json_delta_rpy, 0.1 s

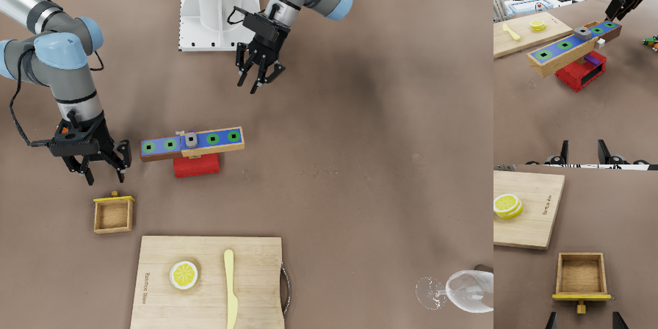R 565 -276 72, 50 3 -87, 6 -100 0, 67. L 317 64 88, 54 -42 -73, -61 -79 0, 38. Camera 848 10 803, -39 5 -92, 5 100 4

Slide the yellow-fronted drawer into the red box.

{"right": {"position": {"x": 0.0, "y": 0.1, "z": -1.1}, "grip": 0.71}}
